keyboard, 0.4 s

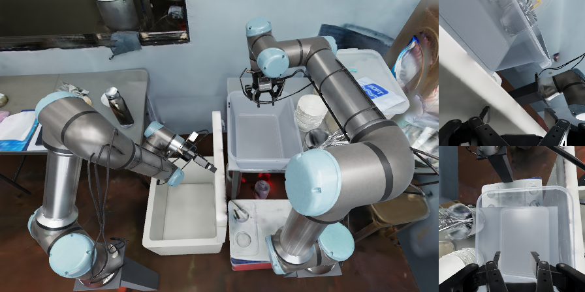R 175 716 668, 21 98 -7, -98 21 1, 50. L -26 938 496, 82 43 -37, 15 -80 -59, 87. Camera 1799, -1 84 55, 100 1 0

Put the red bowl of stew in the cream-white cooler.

R> x1 L> a15 s1 x1
